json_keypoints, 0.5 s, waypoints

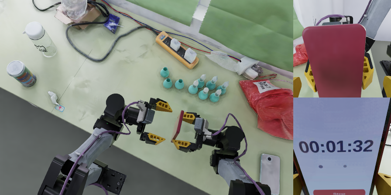R 247 1 174, -11 99 -1, 99 11 -5, 78. L 237 48 222, 10 -99 -1, -99 -10 0, 92. Camera 36 39 1049, 31 12 -94, 36 -93 0
{"right": {"points": [260.5, -118.2, 174.9, 198.8, -4.3, 176.7, 295.9, 6.4, 171.7]}, "left": {"points": [224.6, 167.6, 222.9, 181.0, 42.6, 222.3, 292.3, 53.9, 221.9]}}

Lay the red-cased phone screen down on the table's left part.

{"right": {"points": [259.9, -118.2, 180.1, 218.0, -2.2, 180.8, 274.6, 4.2, 179.6]}, "left": {"points": [223.8, 168.5, 220.7, 181.1, 42.9, 220.4, 293.4, 55.6, 219.2]}}
